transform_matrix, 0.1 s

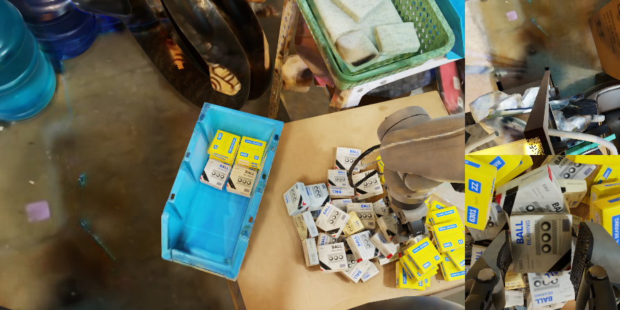R 326 -318 74, -23 -11 -97, -97 -5 24, 49. L 461 341 474, 54 -14 -83, -29 -96 -3, 121. Camera 186 27 1016, 34 -9 -94, -26 -96 0
right matrix: 0.080 -0.969 -0.234 0.326 -0.992 -0.055 -0.112 -0.318 0.096 0.241 -0.966 0.074; gripper: 0.049
left matrix: 0.790 -0.291 0.540 0.461 -0.258 -0.956 -0.139 0.341 0.556 -0.029 -0.830 0.474; gripper: 0.121

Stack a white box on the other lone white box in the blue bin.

right matrix: 0.081 -0.969 -0.233 0.327 -0.992 -0.056 -0.112 -0.318 0.095 0.241 -0.966 0.080; gripper: 0.006
